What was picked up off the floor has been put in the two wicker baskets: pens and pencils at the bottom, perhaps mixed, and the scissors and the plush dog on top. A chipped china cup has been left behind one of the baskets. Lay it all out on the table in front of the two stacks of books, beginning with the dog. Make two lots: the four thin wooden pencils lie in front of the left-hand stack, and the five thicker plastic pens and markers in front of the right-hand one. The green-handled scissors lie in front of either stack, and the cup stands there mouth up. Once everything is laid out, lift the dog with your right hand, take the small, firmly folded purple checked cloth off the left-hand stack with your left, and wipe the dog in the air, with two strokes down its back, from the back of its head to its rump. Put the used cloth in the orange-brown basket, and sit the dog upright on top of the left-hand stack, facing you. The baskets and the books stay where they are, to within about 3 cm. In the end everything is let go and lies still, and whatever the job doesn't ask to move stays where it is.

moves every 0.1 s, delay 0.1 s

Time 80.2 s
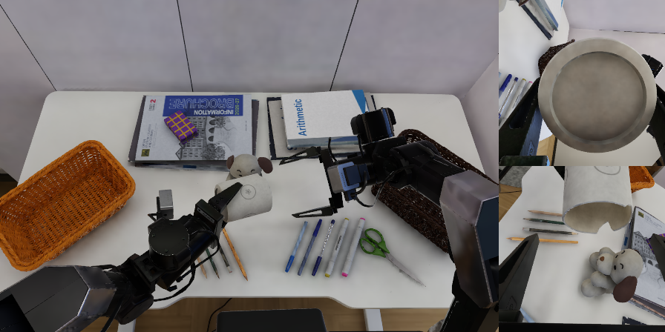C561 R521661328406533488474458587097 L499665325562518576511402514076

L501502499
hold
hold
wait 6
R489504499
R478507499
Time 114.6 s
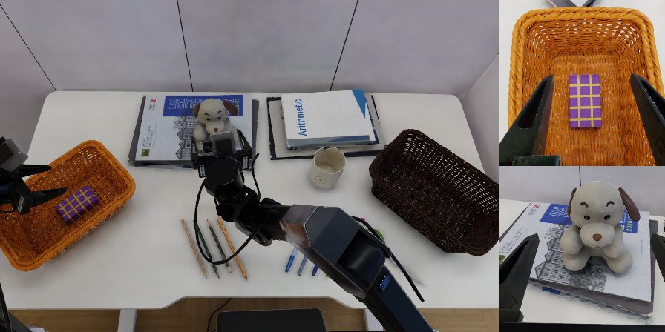C561 R485676368476516596597503524097 L403679340558562553568499427067

R500502499
hold
hold
hold
hold
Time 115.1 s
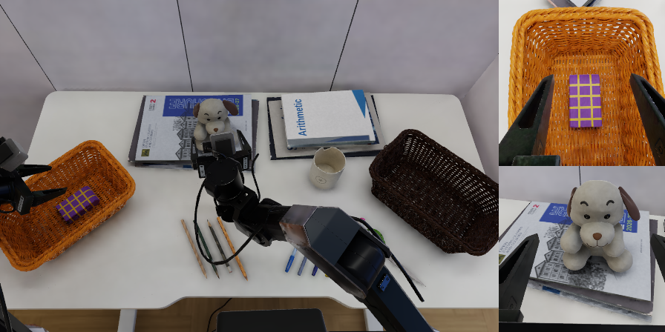C561 R485676368476517596597503524097 L403679340558562553568499427067

hold
hold
hold
hold
hold
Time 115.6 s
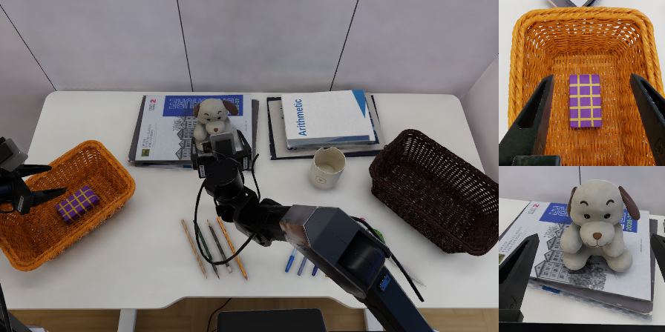C561 R485676368476517596597503524097 L403679340558562553568499427067

done
